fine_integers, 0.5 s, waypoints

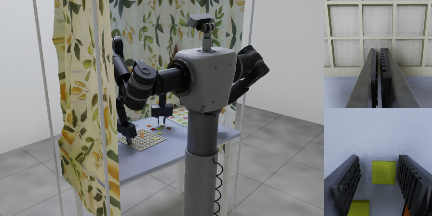R 524 -156 30, 24 -15 -96, -53 -85 0, 34. L 424 181 21, 3 -24 -97, -99 -10 0, 3. Camera -1028 1153 875, 72 -61 -34, -65 -76 0
52421,-15645,3000,29201,-8321,4189,3447,42360,18078,2052,22029,-19861,2745,322

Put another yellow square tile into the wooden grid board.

52612,-15739,2877,29251,-8373,4236,3421,42348,18089,2051,22020,-19885,2731,134
